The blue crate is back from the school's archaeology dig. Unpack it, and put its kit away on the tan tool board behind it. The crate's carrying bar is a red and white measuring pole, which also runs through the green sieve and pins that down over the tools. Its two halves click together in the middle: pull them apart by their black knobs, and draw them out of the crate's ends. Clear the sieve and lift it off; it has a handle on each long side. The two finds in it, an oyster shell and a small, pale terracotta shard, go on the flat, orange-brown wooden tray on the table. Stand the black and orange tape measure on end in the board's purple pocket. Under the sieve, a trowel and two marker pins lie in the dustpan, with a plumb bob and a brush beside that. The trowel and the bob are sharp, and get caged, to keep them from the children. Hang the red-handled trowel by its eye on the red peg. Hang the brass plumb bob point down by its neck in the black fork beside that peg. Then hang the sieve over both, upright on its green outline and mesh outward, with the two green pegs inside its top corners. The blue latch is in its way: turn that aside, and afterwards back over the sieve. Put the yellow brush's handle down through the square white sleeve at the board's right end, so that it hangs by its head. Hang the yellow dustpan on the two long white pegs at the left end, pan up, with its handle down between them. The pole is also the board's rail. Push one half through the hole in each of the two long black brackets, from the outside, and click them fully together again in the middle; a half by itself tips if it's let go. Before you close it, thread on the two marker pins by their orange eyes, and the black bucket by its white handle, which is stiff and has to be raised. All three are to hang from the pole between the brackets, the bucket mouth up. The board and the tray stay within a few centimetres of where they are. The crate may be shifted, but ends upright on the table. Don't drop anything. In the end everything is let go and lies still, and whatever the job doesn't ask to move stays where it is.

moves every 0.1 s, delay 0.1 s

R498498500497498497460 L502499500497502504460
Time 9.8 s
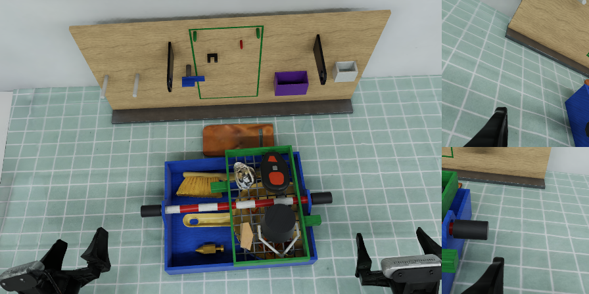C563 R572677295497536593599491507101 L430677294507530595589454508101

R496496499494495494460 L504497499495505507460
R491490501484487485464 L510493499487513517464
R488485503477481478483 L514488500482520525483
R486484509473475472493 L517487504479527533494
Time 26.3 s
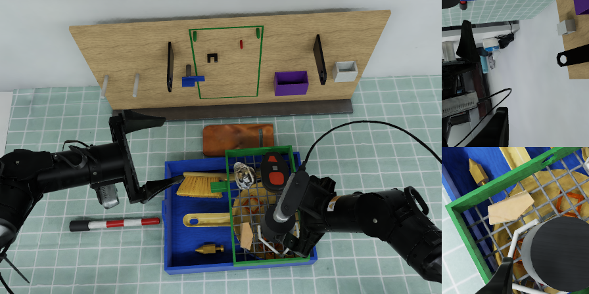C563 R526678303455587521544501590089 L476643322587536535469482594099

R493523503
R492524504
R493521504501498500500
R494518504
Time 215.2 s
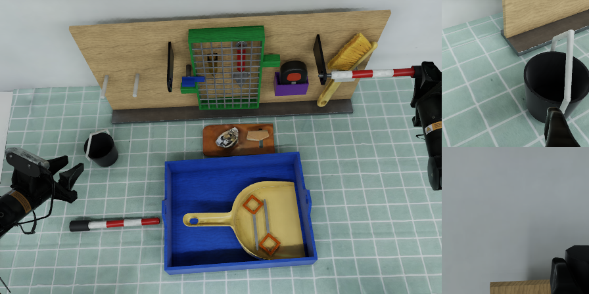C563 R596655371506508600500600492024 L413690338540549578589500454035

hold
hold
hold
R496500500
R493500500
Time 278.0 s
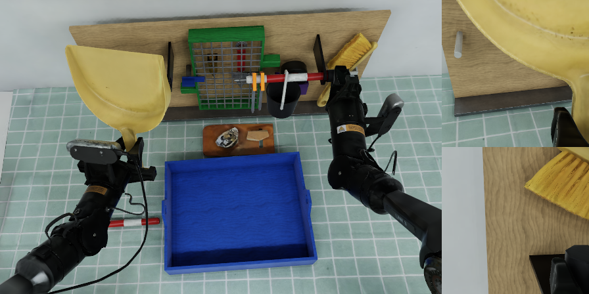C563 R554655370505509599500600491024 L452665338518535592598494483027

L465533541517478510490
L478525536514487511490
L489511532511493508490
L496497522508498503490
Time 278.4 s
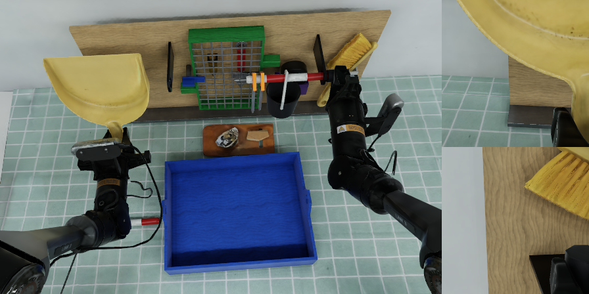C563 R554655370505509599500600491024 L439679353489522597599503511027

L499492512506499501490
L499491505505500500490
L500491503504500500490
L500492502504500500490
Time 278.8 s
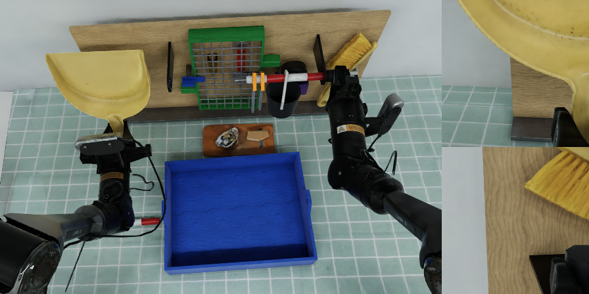C563 R554655370505509599500600491024 L438680356488519597599504512027

L500492502503499500490
L500492502503499500490
L499492502503499500490
L498493502503499500490
L498493501503499500490
L499493501503499500490
L499493501503499500490
L499493501503499500490
L498493502503499500490
L498493501503499500490
L499494501
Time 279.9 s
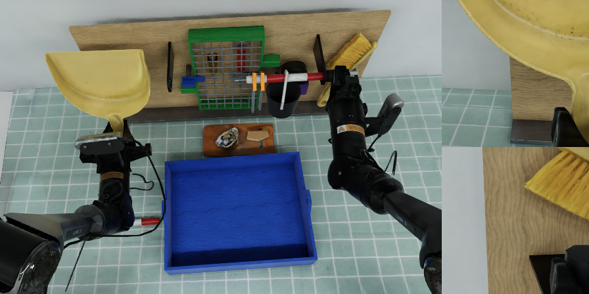C563 R554655370505509599500600491024 L438680357488518598599504512027

L499494501
L499495501
L499495501
L499495501
L499495501
L499495501
L499495501
L498495501
L499495501
L499496501
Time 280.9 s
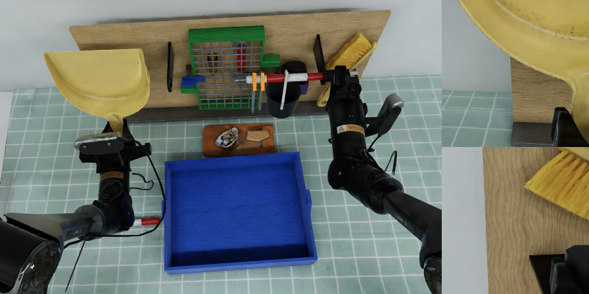C563 R554655370505509599500600491024 L438679357487517598599504512027

L500497501
L500497501
L499498511
L499499521
L499501529
L500504531
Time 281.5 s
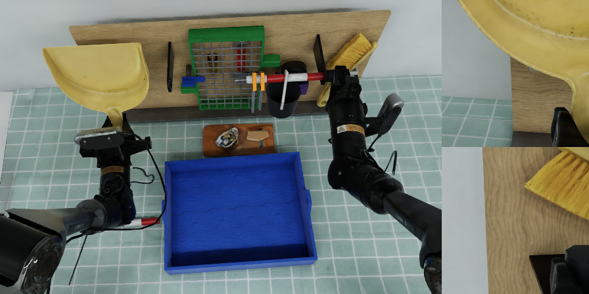C563 R554655370505509599500600491024 L438678361486515598599503514027

L501505531500501500490
L502505531
L502506525
L502507520
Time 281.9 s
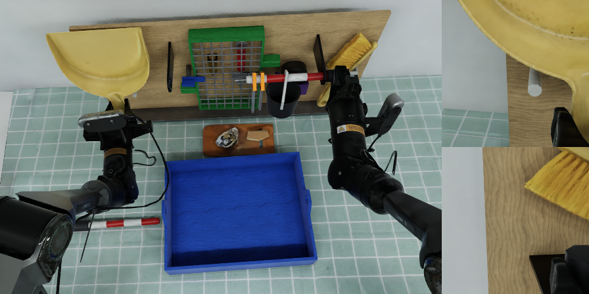C563 R554655370505509599500600491024 L438679371486514598599502514027

L502510511
L502511505
L501508502
L501503501
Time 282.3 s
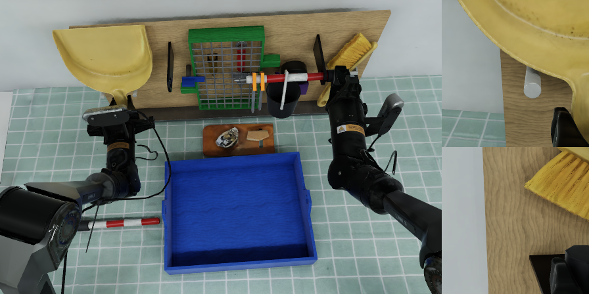C563 R554655370505509599500600491024 L438683375486516598599503514027

L501498501
L501498501
L501498501
L501498501
L501498501
L501498501
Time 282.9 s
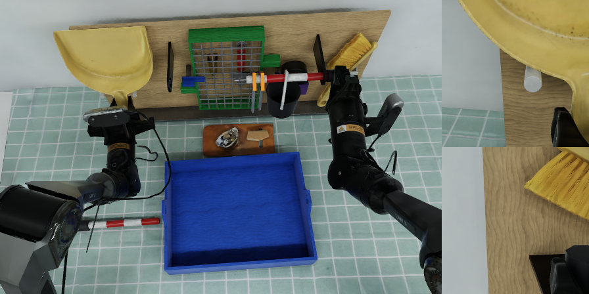C563 R554655370505509599500600491024 L438684375486516598599503513027

hold
hold
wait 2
L499500499500500500519
L499500499500500500519
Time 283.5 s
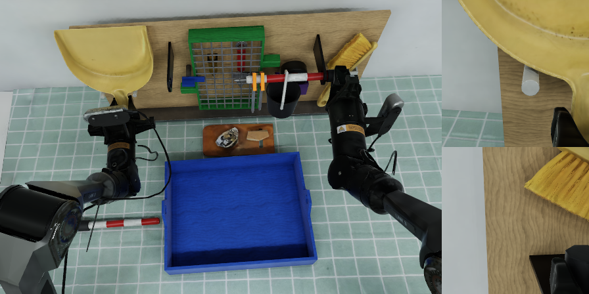C563 R554655370505509599500600491024 L438683375487515598599503513028

L500500500500500500516
hold
L501502499
L500503499
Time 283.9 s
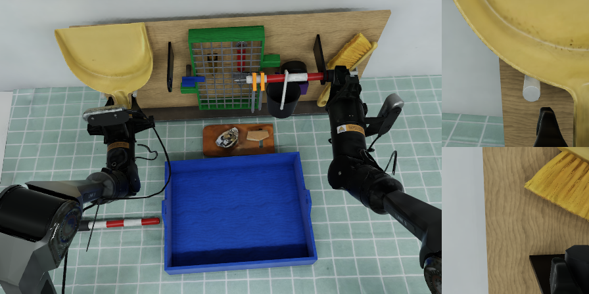C563 R554655370505509599500600491024 L438682375487514598599502513045

L500503499
L500503499
L500503499
L502501483
L504499468
L501501460495500493500
L499503460491500486500
L491511463483498474500
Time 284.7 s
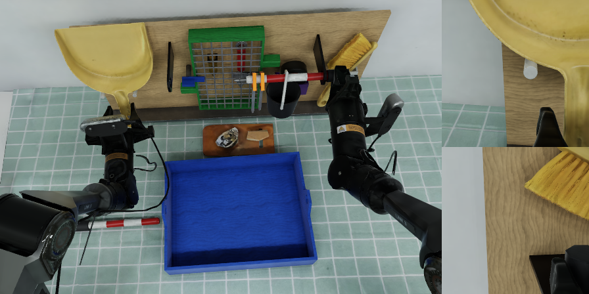C563 R554655370505509599500600491024 L438681367488516598599500512045

L486519464476497464500
L482527462471493459500
L481530459468491458500
L481531454466486460500
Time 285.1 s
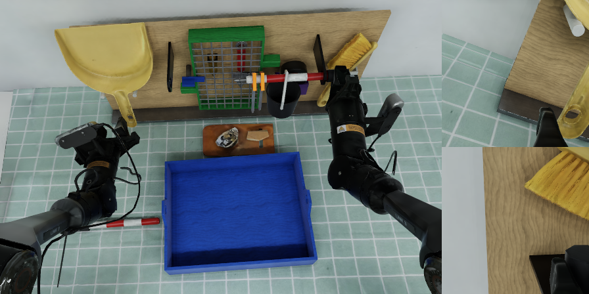C563 R554655370505509599500600491024 L434683357493540592591466522045

L480530449464482462500
L480528445463478466500
L481524444463474468500
L480520442463470473500
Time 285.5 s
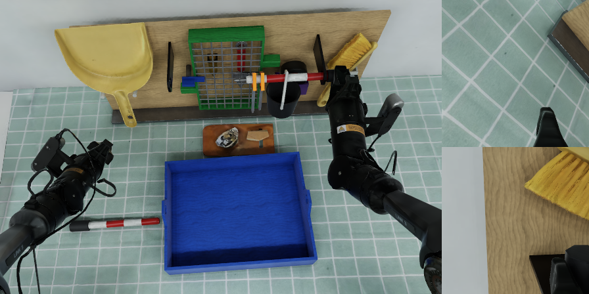C563 R554655370505509599500600491024 L426691342499571570563446556045

L478518439461468479500
L476516436460467485500
L477513433459466488500
L478511436462469494500
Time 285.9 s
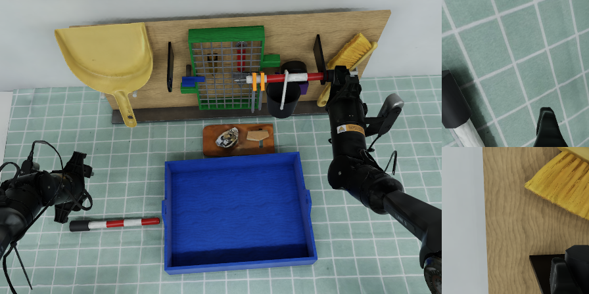C563 R554655370505509599500600491024 L419695325499593536524465591045

L480510440464472498500
L488519458474482500500
L495526475484491500500
L500521487492497499500
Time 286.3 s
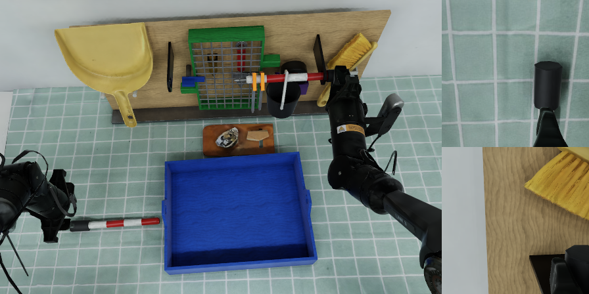C563 R554655370505509599500600491024 L413698311496600505496495600045

L502514490495499499500
L502507490496500499500
L502506490496500499500
L502506489496500499500
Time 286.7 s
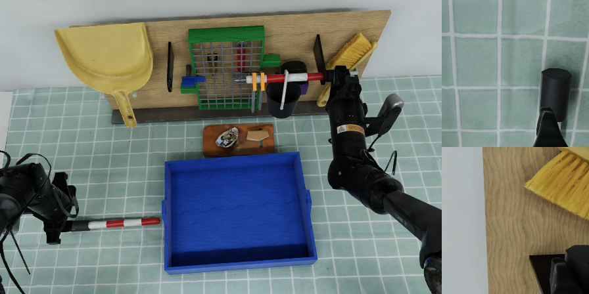C563 R554655370505509599500600491024 L412701310495600503495497600045

L502505489496500499500
L503505490496500499500
L503505490496500499500
L503505490496500499500
L503505490496501499500
L503505490496501499500
L503504490495501499500
L503504490495501499500
L503504490495501499500
L502504490496500499500
L502504491496500499500
L502504492496501499500
L502504491496501499500
L502504491496501499500
L502504492496500499500
L502504492496500499500
L502504491497500499500
L502503492497501499500
L502503492497501499500
L502503492497500499500
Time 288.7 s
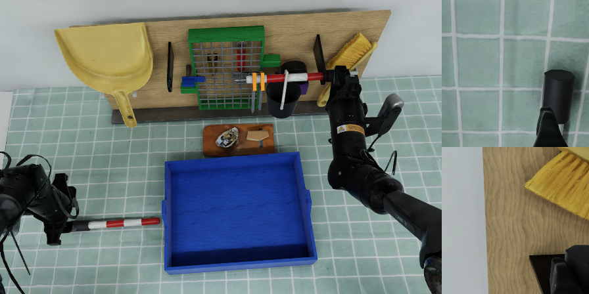C563 R554655370505509599500600491024 L412702310496600503494497600045

L502503492497500499500
L502515493497500499500
L502528493497501499500
L502525493497501499500
L502515495
L502506495
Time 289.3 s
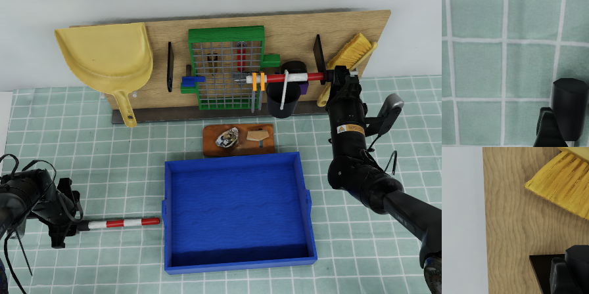C563 R554655370505509599500600491024 L412707310496600502494498600045

L502504493
L502504492497500499500
L502504492497500499500
L502504492497500499500
L502504492496500499500
L502504491496501499500
L502504492497501499500
L502503493
L502503493
L502503492497500499500
L502503492497500499500
L502504492497500499500
L502503492497500499500
L502503492497500499500
L502503492497500499500
L502503492497500499500
L502503492497500499500
L502503493
L502502495
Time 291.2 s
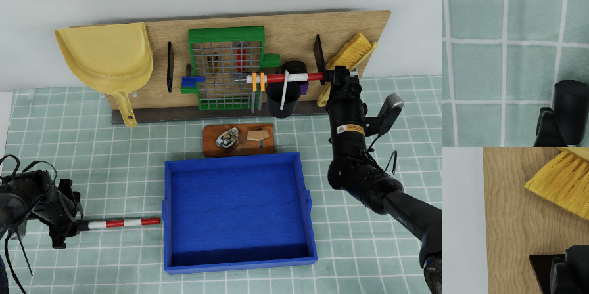C563 R554655370505509599500600491024 L412708309496600502494498600045

L501501497
L501501498
L501501498
L501506498
L501511497
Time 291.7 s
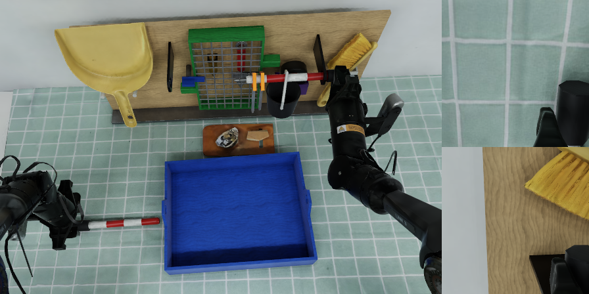C563 R554655370505509599500600491024 L413708308496600501494499600045

L501515497
L501516498
L501511499
L501506500
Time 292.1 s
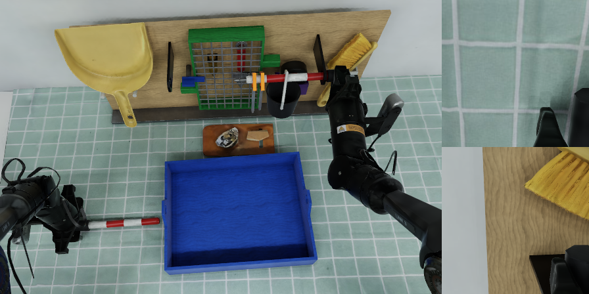C563 R554655370505509599500600491024 L413713307496600499494500600045

L500502500
L500501500
L501501500
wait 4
L500501500500501500460
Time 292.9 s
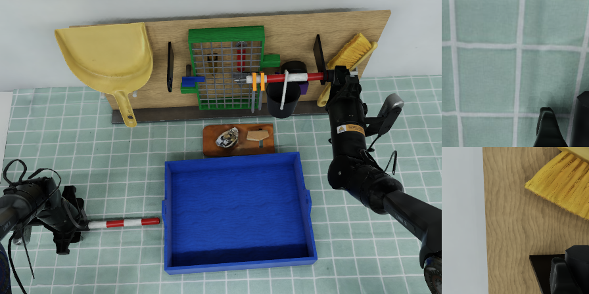C563 R554655370505509599500600491024 L413713307496600500494500600045

L500501500500501500460
L500501500500500500468
L500501500500500500477
L500501500500500500477
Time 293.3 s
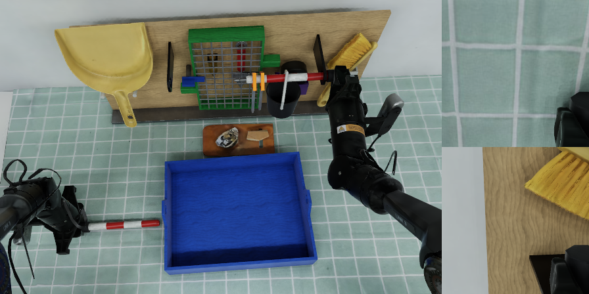C563 R554655370505509599500600491024 L413713307496600500494500600024

L500501500500500500477
L500481500
L500461500
L492450517511502506490
L484448533522504511490
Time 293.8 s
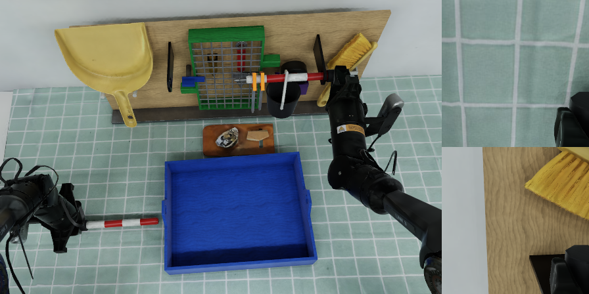C563 R554655370505509599500600491024 L413708307496600501494499600024

L480450554536506515490
L479448569545507516490
L487444577550507512490
L495442577551507508490
